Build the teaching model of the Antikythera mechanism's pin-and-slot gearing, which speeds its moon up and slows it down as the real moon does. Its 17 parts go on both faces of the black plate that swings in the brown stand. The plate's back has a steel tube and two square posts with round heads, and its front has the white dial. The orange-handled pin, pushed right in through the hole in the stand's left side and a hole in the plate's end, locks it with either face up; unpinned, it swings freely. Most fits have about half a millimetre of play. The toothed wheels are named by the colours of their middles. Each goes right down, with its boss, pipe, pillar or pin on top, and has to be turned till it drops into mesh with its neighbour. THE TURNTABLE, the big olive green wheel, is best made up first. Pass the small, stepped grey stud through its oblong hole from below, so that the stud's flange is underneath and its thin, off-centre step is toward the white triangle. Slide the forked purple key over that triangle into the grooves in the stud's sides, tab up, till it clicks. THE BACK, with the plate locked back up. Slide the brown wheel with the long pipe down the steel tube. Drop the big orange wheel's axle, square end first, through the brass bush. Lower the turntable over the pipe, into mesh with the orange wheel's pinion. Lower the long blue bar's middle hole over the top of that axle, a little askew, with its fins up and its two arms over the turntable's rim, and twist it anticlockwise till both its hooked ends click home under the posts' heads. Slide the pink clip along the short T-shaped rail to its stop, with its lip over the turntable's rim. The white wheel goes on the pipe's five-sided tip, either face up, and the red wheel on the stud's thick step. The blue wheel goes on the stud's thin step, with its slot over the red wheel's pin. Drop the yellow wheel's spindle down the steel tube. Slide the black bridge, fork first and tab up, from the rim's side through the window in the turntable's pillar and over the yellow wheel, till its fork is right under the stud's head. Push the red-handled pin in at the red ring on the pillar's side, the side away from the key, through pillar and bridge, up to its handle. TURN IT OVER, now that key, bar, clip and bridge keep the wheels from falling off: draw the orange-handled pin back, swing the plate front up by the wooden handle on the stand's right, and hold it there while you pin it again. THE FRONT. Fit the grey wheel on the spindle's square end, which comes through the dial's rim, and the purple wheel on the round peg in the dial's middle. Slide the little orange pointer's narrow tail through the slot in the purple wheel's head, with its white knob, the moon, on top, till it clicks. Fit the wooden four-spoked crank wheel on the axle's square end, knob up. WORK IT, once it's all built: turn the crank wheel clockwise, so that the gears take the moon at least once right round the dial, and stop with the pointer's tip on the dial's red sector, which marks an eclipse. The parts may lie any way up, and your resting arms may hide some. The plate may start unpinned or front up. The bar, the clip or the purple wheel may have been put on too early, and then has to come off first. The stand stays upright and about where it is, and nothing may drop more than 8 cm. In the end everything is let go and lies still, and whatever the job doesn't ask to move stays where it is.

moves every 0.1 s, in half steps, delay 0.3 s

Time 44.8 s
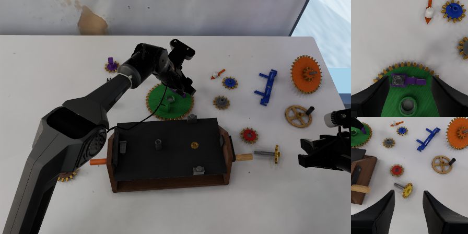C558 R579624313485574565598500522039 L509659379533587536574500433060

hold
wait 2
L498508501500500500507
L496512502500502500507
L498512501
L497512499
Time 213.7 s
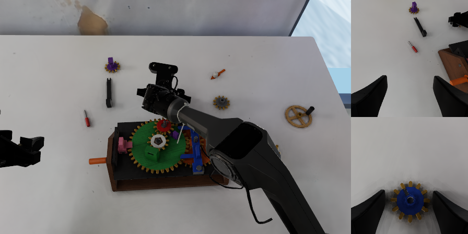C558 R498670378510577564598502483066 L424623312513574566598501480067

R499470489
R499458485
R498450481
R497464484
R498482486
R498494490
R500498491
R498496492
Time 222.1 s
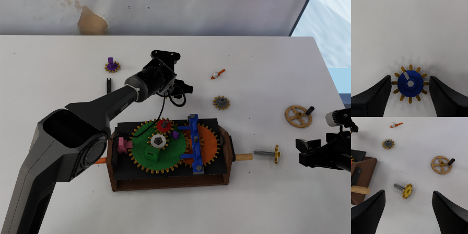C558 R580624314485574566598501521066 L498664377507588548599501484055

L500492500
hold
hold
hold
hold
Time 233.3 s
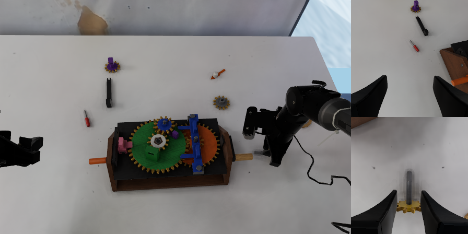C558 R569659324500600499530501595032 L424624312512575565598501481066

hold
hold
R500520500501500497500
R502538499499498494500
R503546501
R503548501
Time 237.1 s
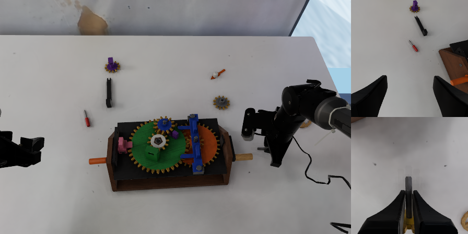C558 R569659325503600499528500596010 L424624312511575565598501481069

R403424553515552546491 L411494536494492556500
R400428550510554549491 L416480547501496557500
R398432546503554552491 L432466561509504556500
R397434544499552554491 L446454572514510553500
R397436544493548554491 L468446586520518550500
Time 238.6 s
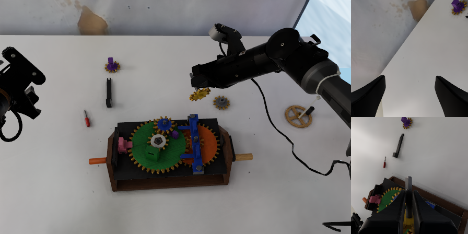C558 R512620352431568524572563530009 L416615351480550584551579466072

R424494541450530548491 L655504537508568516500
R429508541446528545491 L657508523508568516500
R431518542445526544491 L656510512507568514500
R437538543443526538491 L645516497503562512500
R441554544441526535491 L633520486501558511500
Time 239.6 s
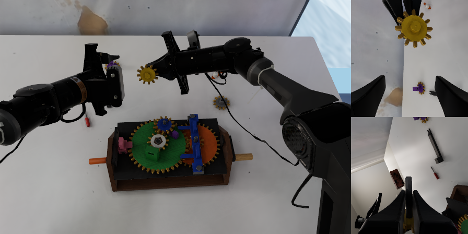C558 R485627366409538518527585455009 L471624358544551574499583444072

R493508514492506506491 L516496497500506500500
R496504511495504503491 L511494499
R498506510496504502491 L509492500
R499508507 L507494501
R500510504 L507494501
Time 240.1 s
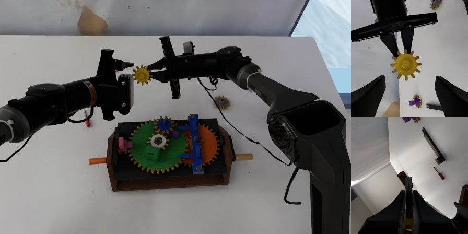C558 R482631369408534518520581445009 L476626356549553569493582443072

R500508504 L505494502
R500504504 L503496501
R500502504
hold
hold
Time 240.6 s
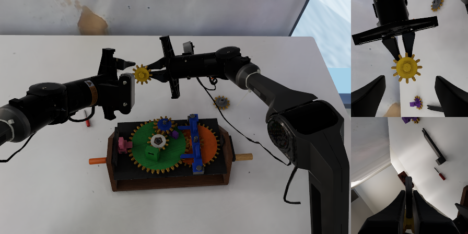C558 R482631369408534518519581444009 L477625356549552569493582443072

hold
hold
L510506515501500497500
L516510525501498493500
L516508525501498493500
L516508524501498493500
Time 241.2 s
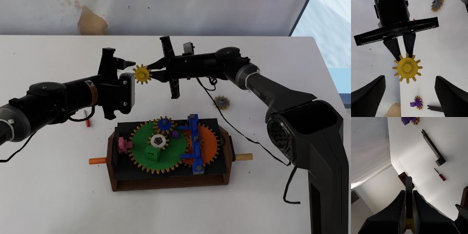C558 R482632370408534519519580443009 L477625356550552569493582443072

L514506520
L513506518
L509502514
L509502514
L509504514
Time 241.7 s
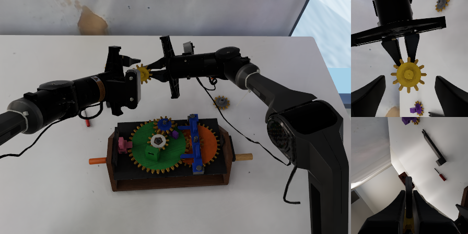C558 R482632370408534519519580443009 L480628361551551570496582443072

L509506514
L508506512
L503504507
L500500504
L497500504
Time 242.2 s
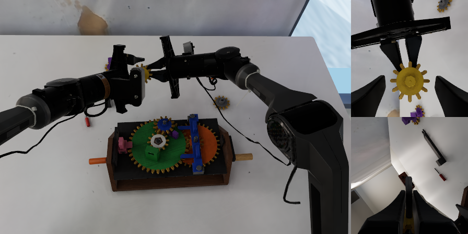C558 R482632370408534519519580443009 L482629364551551569496582443072

L497498504
L497500504
L497498504
hold
hold
hold
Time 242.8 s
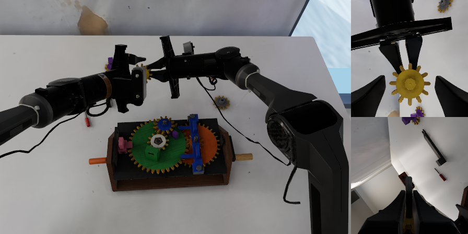C558 R482632370408534519519580443009 L483629364551550570496582443072

hold
hold
L500500500500500500473
L500500500500500500473
L500500500500500500485
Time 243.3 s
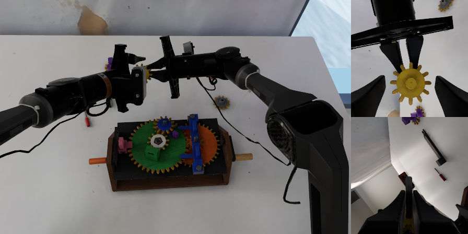C558 R482632370408534519518580443009 L482629364551550570497582443072

L500500500500500500490
L500500500500500500490
L500500500500500500490
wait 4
R500500500500500500515
R500500500500500500515
R499500498500500500511
hold
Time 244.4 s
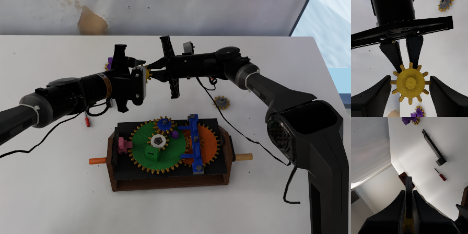C558 R482632370408534519518580443012 L482629364551550570497582443055

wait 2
R514496498
R524494495
R532490493
R526490494
R523488491
R519488489
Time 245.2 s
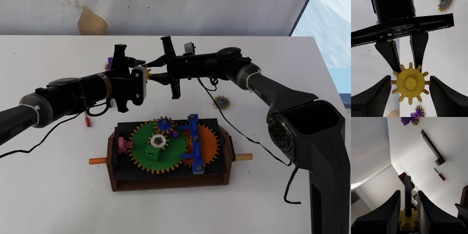C558 R485631370408535520518580443023 L482629364551550570496582443055

R519488489
R520488491
R522490490
R519490489
R515492490
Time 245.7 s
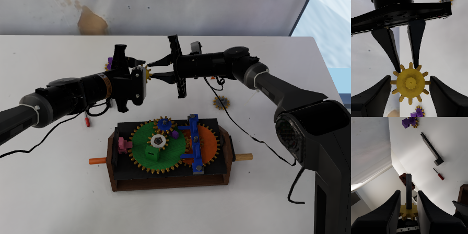C558 R488630369408535520518580443023 L482629364551550570496582443055

R509494491
R506496490
R505498491
R505496491
R505496491
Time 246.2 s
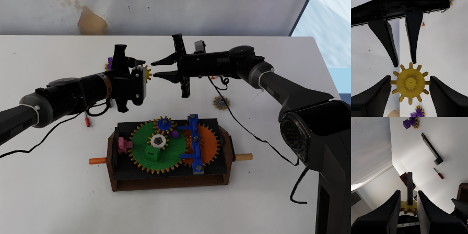C558 R490629369408534520517580443023 L482629364551550570496582443055

R504496494
R503498496
hold
hold
hold
hold
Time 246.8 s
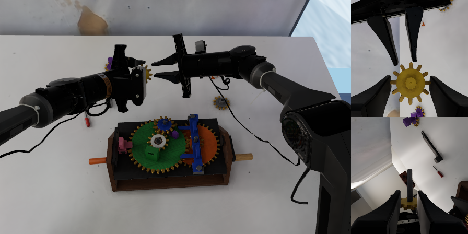C558 R490628368408534519518580443023 L482629364551550570496582443055

R490458478513500498500
R482412458526502499500
R472378445538504500500
R465364441543504502500
R464366444541506503500
R467370445539508503500
R473386438538510502500
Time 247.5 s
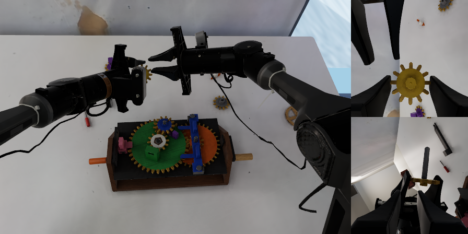C558 R487611359408531524519589458023 L482629364551550570496582443055

R475398430538510500500
R478418413540514496500
R480428403541516494500
R491450389543518488500
R500464385544520486500
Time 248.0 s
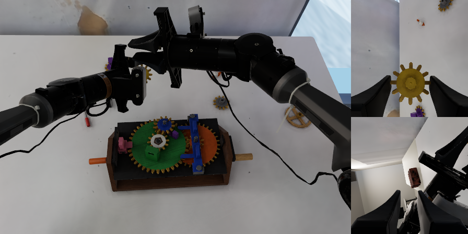C558 R481587343408522533518597485023 L482629364551550570496582443055

R521500390545522479500 L502490504495484489490
R535528397546524471500 L505480506489468481490
R549564412544522461500 L508472503482454471490
R559582428542524458500 L509468500477446466490
R566600442541520452500 L506468493475444461490
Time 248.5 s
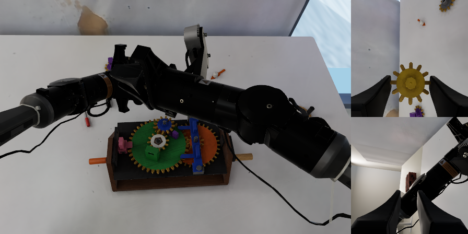C558 R482583313415521549532593516023 L483628365547550573506580440055

R571608453538520449500 L503468488474442459490
R570608465539516446500 L501472479476442458490
R571604473540514444500 L501472475476442458490
R567600482539510442500 L503480463476446463490
R563596488539508442500 L503488454472448465490
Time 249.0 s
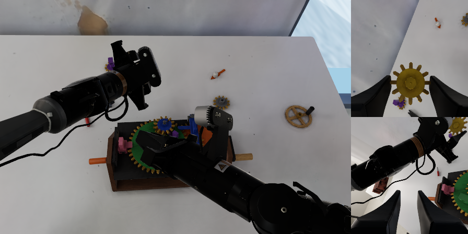C558 R493603299427532561560573534023 L485623363532554578545564438055

R555592494537504443500 L506500437465448464490
R549596496536504441500 L509506425460450463490
R541588498531502445500 L513512412455452466490
R538576500530502450500 L517514401454456469490
R527554501524502462500 L517516401455462475490
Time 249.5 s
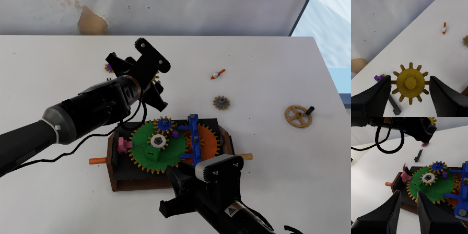C558 R505624295443541571582533546023 L488622353517564575578538450055

R521538503519502471500 L516514404458466478490
R513518505514504482500 L515514406460470481490
R510508506509504491500 L514514405461474483490
R508502507506504495500 L510522429471482490490
R507502506505504497500 L505530455481488493490
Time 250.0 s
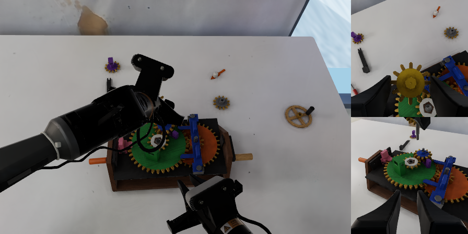C558 R510635294453545576586506551023 L492625333512582557594509466055

R505502506505504497500 L500530478490492498490
R505502506505504497500 L496528486494494501490
R504500505504504498500 L498520492
L498514496
L499510498
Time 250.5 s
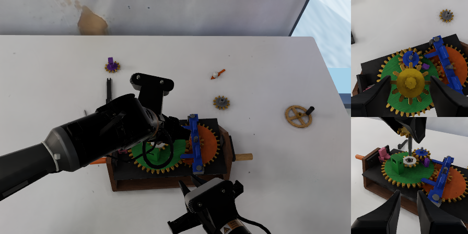C558 R510636294454545577587503550023 L494629323512588546597500474055

L500510500
L500510500
L499510498
L497508499
L498506501
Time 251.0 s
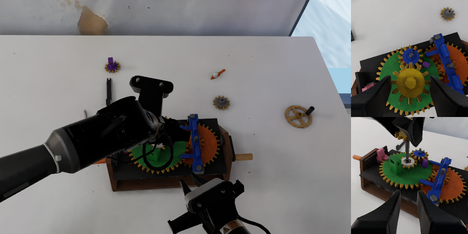C558 R511635295455544578587502549023 L494630322512588546597499475055

hold
hold
hold
hold
L497502504501502502490
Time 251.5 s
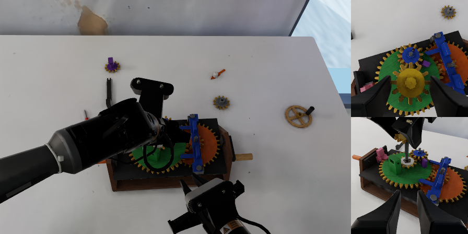C558 R511636295455544578587502549023 L494631322512588545597499475055

L495504504497504504490
L495508504
L495510504
L497510504
L498512501
L497510499
L497508499
L496506500
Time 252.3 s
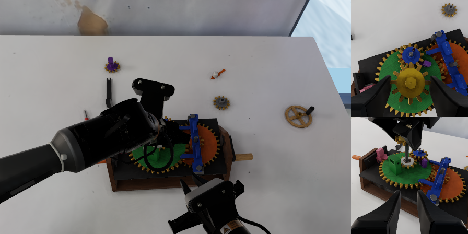C558 R511636295455544578587502549023 L494633322512589545596501473055

L496504500
L496504500
L496502500
L496502500
L497502499
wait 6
L497514499
L497526499
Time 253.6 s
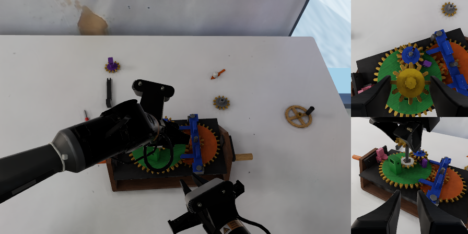C558 R511636295455544578587502549023 L494634322512589544596500473055

L499536498
L500540500
L498538501
L498534501
L498528501
L498520501
L498520501
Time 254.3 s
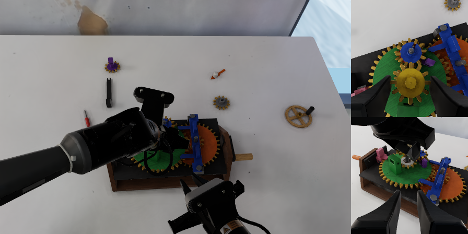C558 R511636295455544578587502549023 L494640322512589543596500473055

L500520500
L500522500
L500524500
L498522501
L498518501
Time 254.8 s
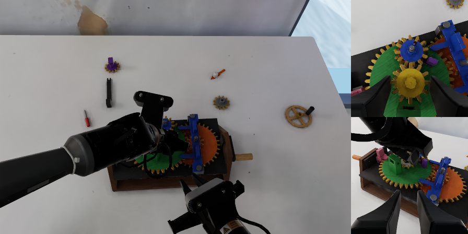C558 R511636295455544578587502549023 L494643322513589544597499474055

L498514501
L498512501
L498512501
L500510500
L500510500
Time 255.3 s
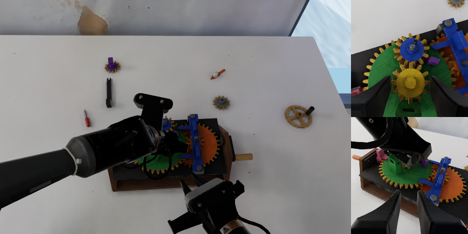C558 R511636295455544578587502549023 L494644322513589544597499474055

L500508500
L500508500
L500508500
L500508500
L500508500
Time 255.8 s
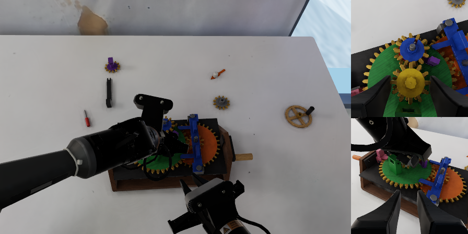C558 R511636295455544578587502549023 L494644322512589544597499475055

L500508500
L500508500
L500508500
L500508500
L500508500
L500502500502500499490
L500496500501498497490
L500500500501488497490
L500500500502478499490
L499498503502490499490
L499490503501508497490
L501490502501522497490
L501490502501530497490
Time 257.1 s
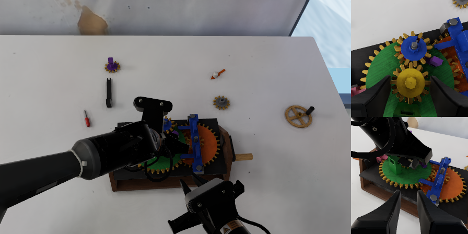C558 R511636295455544578587502549023 L494646322510589545598499480055

L501494502502512499490
L501498502502492499490
L500498500501486497490
L499496503501490497490
L499496503
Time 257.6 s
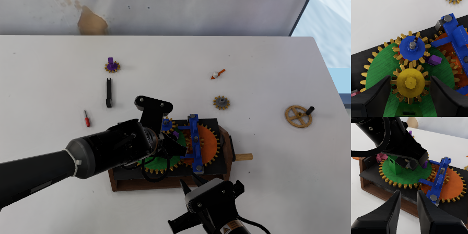C558 R511636295455544578587502549023 L494646322514589544596499471055

hold
hold
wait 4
L500498500500498500514
L500498500500498500513
L500496500500498500508
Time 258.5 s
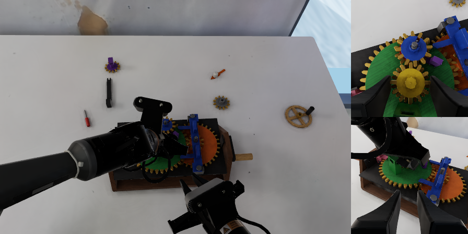C558 R511636295455544578587502549023 L494646322513588545597499475055

L504488503
L505488502
L505488502
L503476496
L501462493503502496500
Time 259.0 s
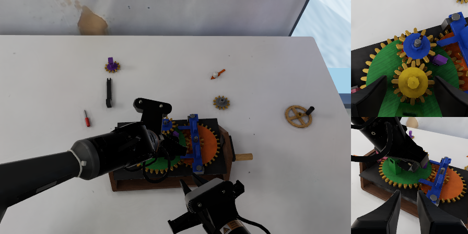C558 R511636295455544578587502549023 L493648322511589544597500476066

L500454491
L500454487499504498500
L502470486
L503486488
L505498491
